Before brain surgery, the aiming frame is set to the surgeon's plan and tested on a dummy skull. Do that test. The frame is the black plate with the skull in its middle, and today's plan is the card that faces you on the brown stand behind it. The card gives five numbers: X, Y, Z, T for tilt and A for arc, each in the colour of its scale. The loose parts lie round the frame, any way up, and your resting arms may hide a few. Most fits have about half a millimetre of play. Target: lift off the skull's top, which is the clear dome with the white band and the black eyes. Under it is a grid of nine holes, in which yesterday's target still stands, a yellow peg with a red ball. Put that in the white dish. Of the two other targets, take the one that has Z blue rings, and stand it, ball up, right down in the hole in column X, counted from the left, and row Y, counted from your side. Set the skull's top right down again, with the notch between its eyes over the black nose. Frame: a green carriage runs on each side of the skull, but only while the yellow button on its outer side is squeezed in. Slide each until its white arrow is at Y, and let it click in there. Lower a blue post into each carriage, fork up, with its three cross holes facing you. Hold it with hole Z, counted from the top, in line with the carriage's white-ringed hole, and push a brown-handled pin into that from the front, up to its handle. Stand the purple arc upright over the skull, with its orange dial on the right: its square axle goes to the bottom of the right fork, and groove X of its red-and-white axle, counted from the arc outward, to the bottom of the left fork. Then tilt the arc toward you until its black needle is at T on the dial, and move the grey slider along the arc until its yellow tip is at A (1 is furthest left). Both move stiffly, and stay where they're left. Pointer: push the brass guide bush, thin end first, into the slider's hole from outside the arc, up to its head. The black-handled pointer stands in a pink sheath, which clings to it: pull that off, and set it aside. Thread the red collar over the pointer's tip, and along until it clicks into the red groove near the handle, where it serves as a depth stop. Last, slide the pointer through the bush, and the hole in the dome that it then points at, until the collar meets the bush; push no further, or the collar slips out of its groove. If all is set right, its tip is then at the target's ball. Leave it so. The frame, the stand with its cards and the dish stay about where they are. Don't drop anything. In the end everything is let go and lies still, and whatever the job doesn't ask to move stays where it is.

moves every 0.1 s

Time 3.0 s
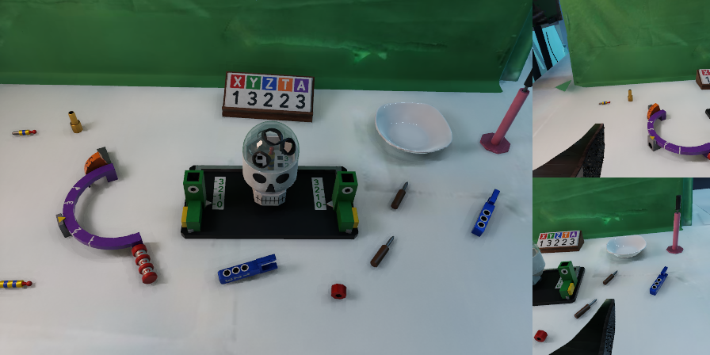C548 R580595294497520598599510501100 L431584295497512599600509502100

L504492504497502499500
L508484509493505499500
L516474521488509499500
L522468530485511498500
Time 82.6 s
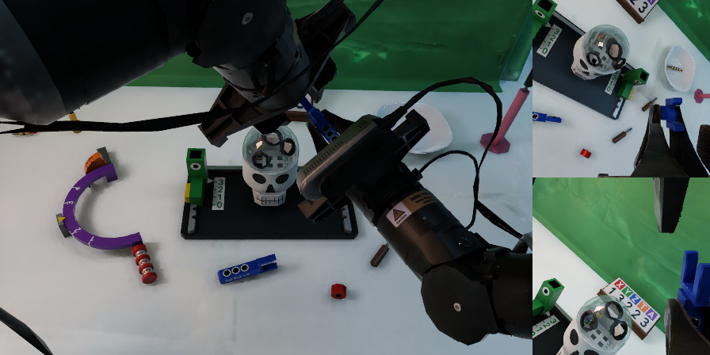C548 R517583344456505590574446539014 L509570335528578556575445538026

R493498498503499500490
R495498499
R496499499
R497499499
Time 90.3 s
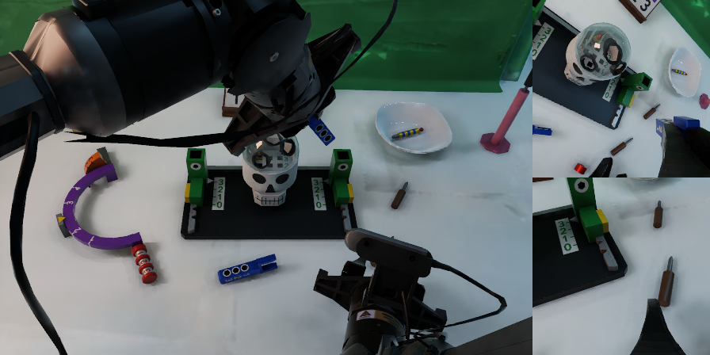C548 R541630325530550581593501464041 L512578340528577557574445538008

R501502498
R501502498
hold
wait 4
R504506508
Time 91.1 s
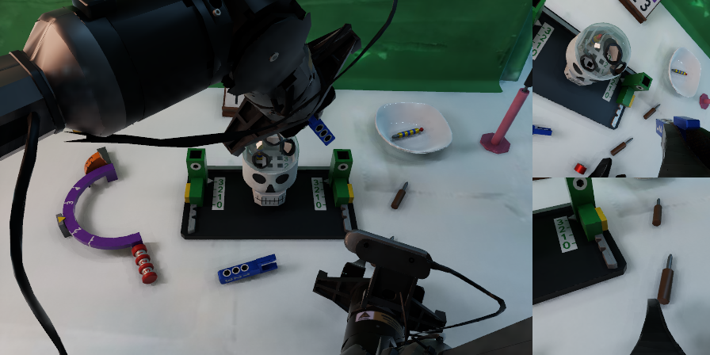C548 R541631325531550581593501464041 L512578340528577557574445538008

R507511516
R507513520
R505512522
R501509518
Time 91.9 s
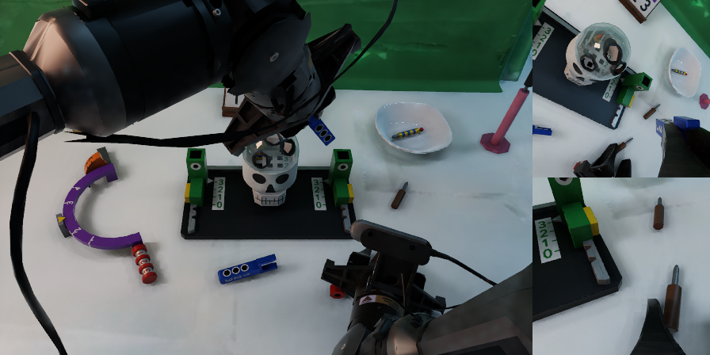C548 R545636332532550581593500463041 L512578340528577557574445538008

R497501503
R497501503
R497501503
R498500503500499501460
R499500502500499501460
R499500501500499501474
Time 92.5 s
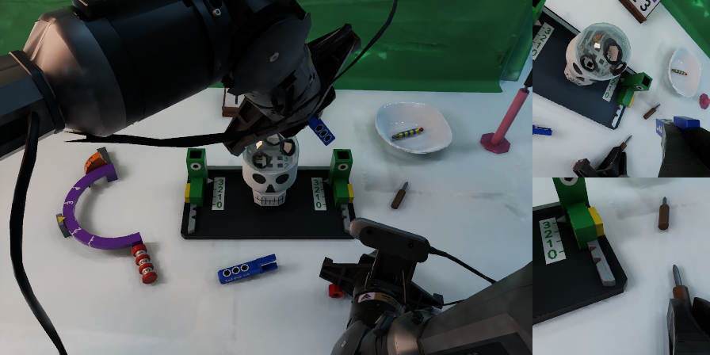C548 R544636332531550581593501464010 L512578340528577557574445538008

R500500500500500500491
R500500499500500500491
R501500499500500500491
R501495499
R501490499
R501483499
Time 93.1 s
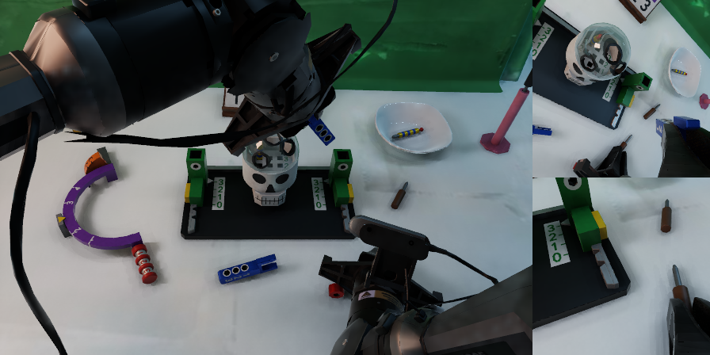C548 R544634333530550581594502465010 L512578340528577557574445538008

R502478499
R503484498
R503492498
R502497498
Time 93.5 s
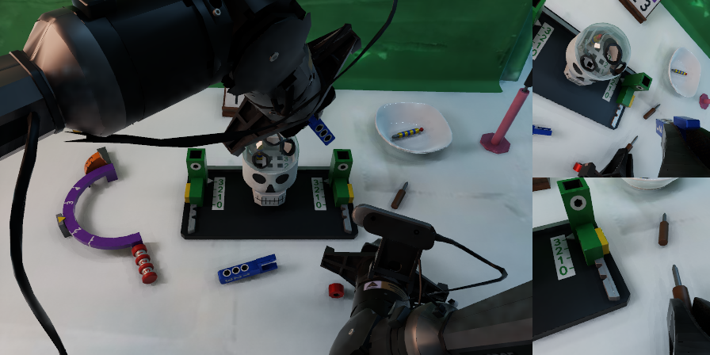C548 R544630333530550581594502465010 L512578340528577557574445538008

R502498498
R502498498
R502498498
R501499499
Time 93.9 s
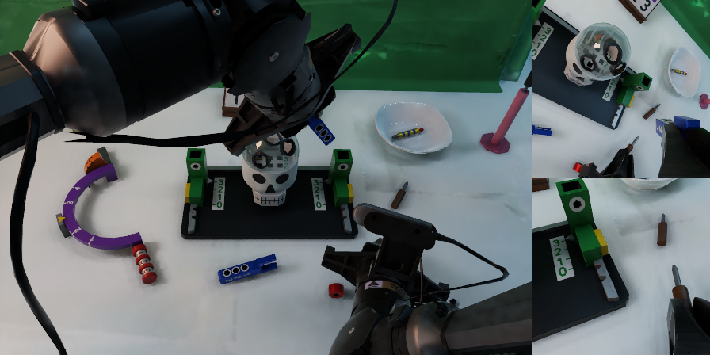C548 R544630333530550581594502465010 L512578340528577557574445538008

R501499499
hold
hold
hold
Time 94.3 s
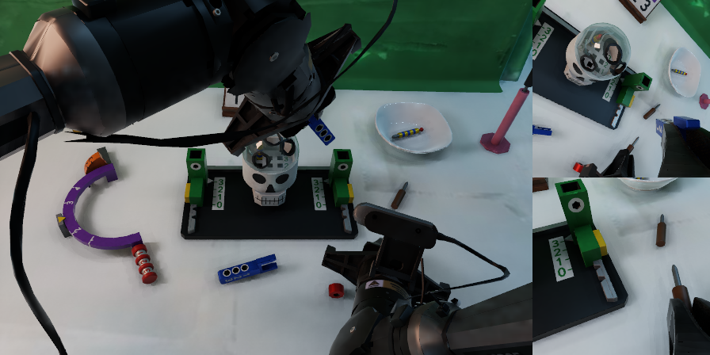C548 R544629333530550581593501464010 L512578340528577557574445538008

hold
R493495499501499502491 L495497511502502504493
R485490498502497505491 L490494521503505507493
R474483497503495508491 L483496529504507511493
R466478497504493511491 L478501531503508514493
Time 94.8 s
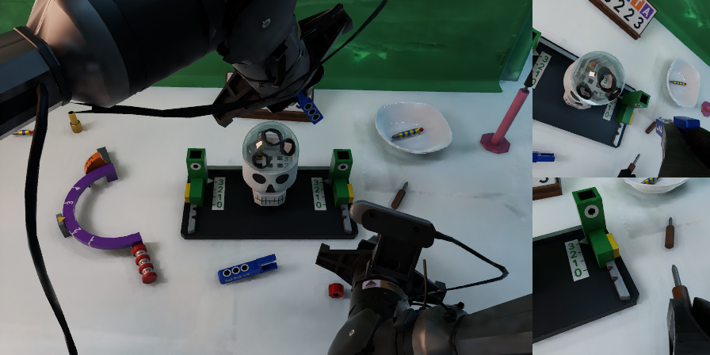C548 R540626332525550583594506468010 L509575348525576559580449531008

R464477498505493512491 L479505528502508514493
R462476499505493513491 L479509523500508514493
R460475500505492513491 L478513520498508513493
R457473500506491514491 L477515519498508513493
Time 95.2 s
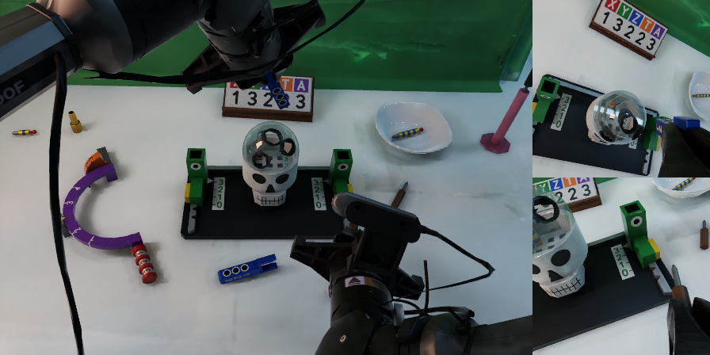C548 R531620331515549586595517474010 L502577356519578559589460523008

R467479500505493511491 L484511512498506509493
R466479501504493510491 L484513509497506509493
R462478501505492511491 L482516509496506510493
R455474501505490513491 L479520511495507512493
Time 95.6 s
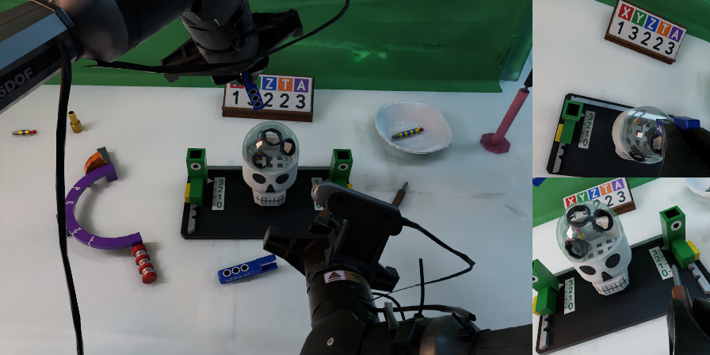C548 R519613331502545589594530483010 L495582362513582556595473516008

R464479501505492510491 L483516508495505509493
R463481503504492510491 L482518506495505509493
R460482505505491510491 L480520504494506509493
R453481506505490511491 L477524504493507510493
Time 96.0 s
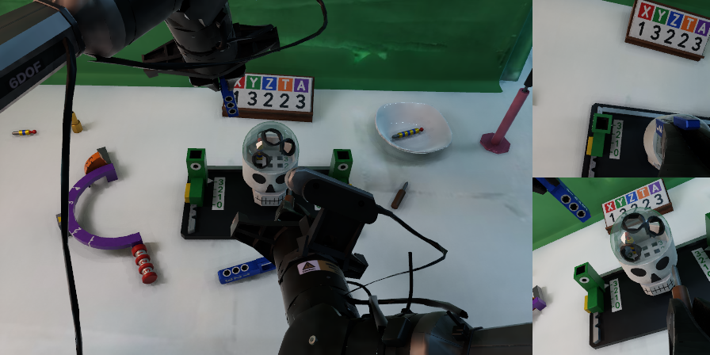C548 R508608332490541591591540492010 L488587365507585552598485510008

R463487504504492508491 L483520502493505508493
R462493507503492508491 L482522500492505508493
R459498511503492508491 L481524499492505508493
R453500515503491510491 L479526498491507508493
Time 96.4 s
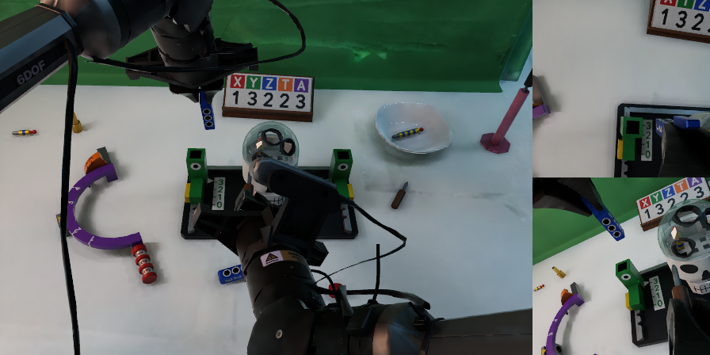C548 R496606334479537591587548501010 L482593367502589546600496505008

R465499511502493507491 L484520497493505506493
R471507514500495507491 L490520496494503504493
R472516518499496507491 L495521496495501502493
R469522522498496508491 L497523496496501501493
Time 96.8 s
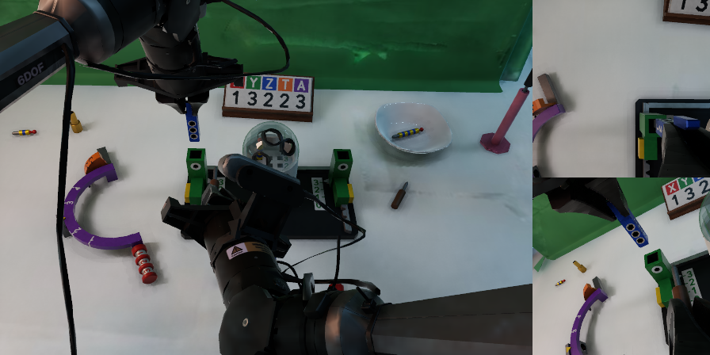C548 R486610338472535589583555505010 L478598366499591542600501501008

R476516517498497506491 L498518497
R482516514497498506491 L500511498
R486516513497499507491 L501506499
R488518513496499507491 L501504498
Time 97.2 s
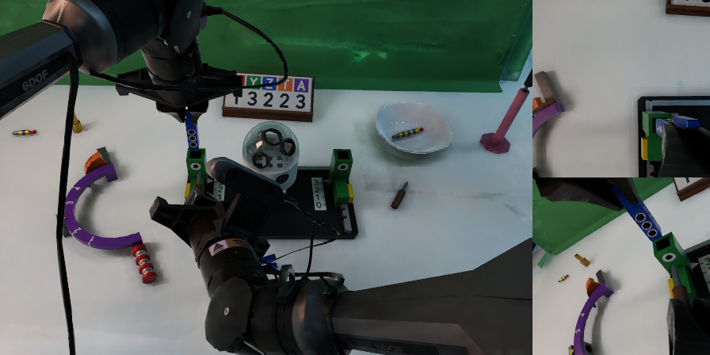C548 R481616342468537587580560503010 L477601366499591541600501500008

R490517511497499506491 L501505498
R491513510497499504491 L501504498
R493507511499500503491 L500502499
R494503512
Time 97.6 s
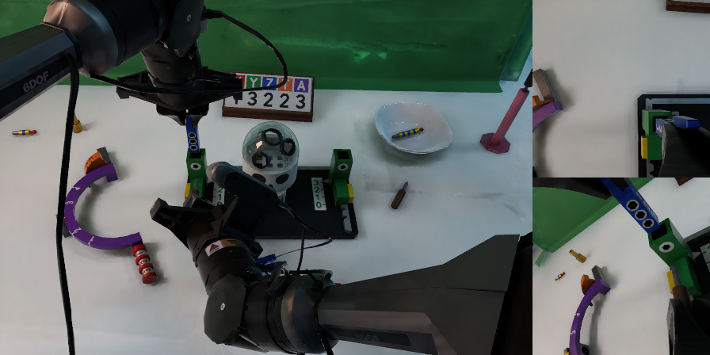C548 R479621344467539586578563501010 L478602366499592540600501500008

R495501512500500502491
R496501512
R496501512500499502491
R496501512
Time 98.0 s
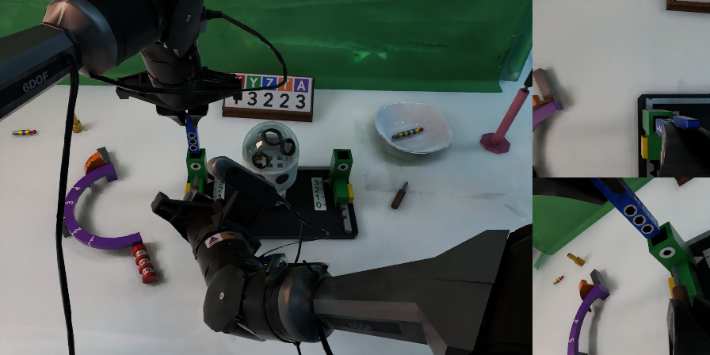C548 R479622347467539586577564500010 L477602366499592540600501500008

R496500509
R497499506
R497498504
R497498504
R497498504
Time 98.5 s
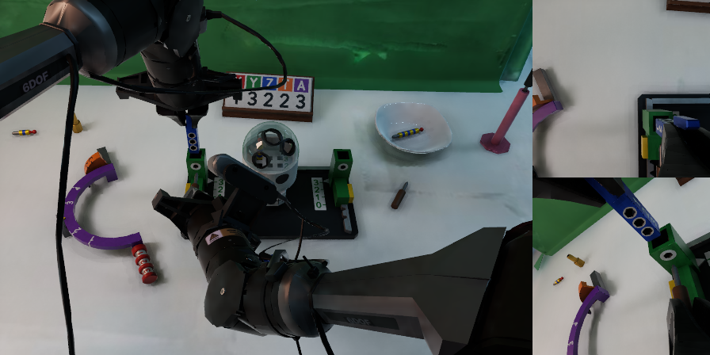C548 R479622348467539586577564500010 L477602366499592540600501500008

R497498504
R498498503
R499499502
hold
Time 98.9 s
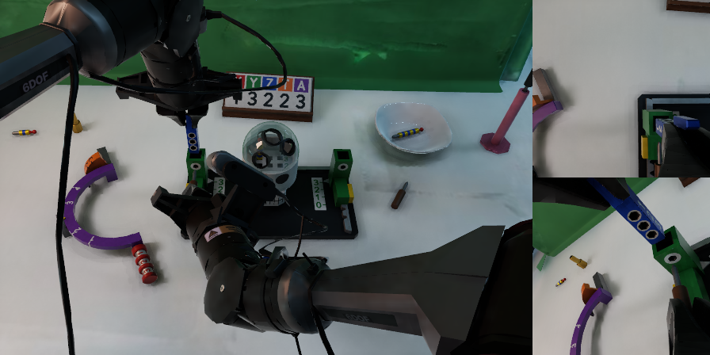C548 R478622349466538586576565501010 L477602366499592540600501500008

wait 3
L501502500
L501504500
L501505500
L501505500
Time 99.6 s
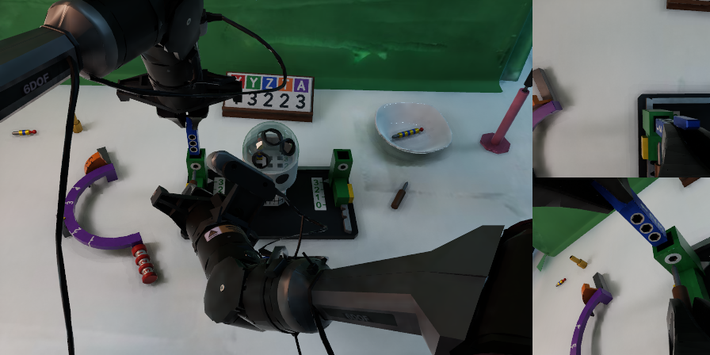C548 R478622349466538586576565501010 L477603366499592540600501500008

L501503500
L501502500
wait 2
L500502500
L500503500
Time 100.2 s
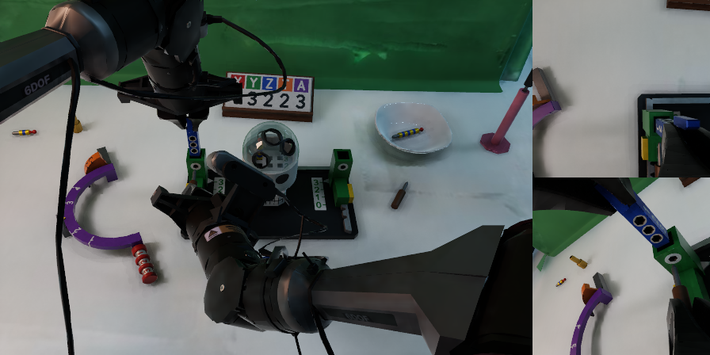C548 R478622349466538586576565501010 L478604366499592540600501500008

L500504500
L500503500
L500503501
L500503501
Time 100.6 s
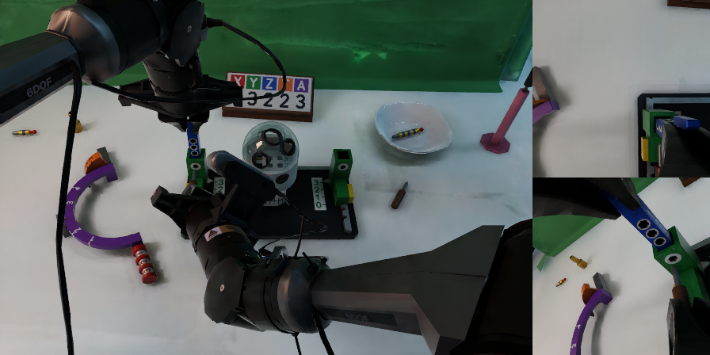C548 R478622349466538586576565501010 L478605366499592540600501500008

L500503500
L500503500
hold
hold
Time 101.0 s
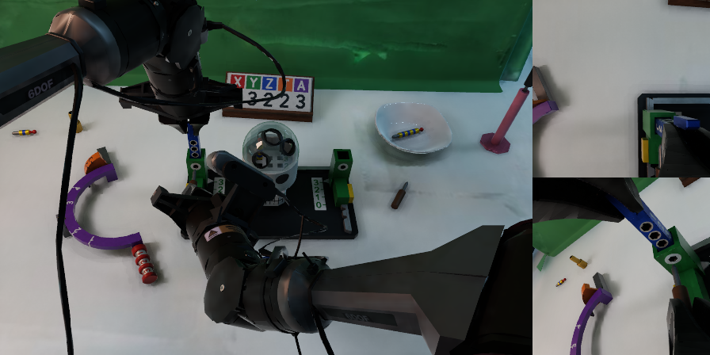C548 R478622349466538586576565501010 L478606366500592540600500500008

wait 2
L499504500
L499508500
L499510500
L499510500
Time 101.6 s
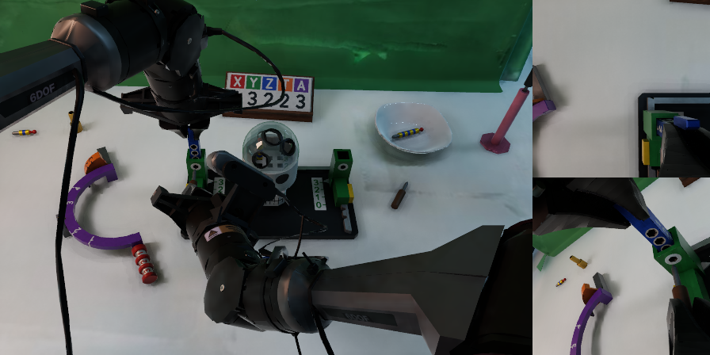C548 R478622349466538586576565501010 L478608366500592540600500501008

L499507501
L499507501
L499507500
L499506500
